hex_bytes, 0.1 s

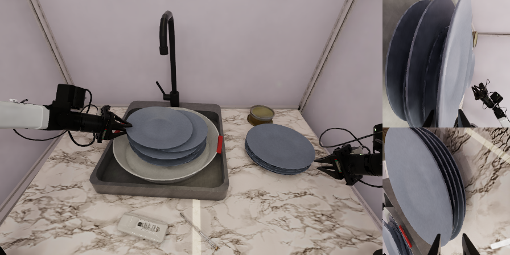R 423 477 394, -35 72 59, 35 69 -63, 23. L -213 424 499, 79 47 38, 43 -88 19, 24. Camera 563, 1 64 77, 100 -2 0

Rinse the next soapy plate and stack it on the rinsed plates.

8097FE801800800800BFF800800800800800800BE3
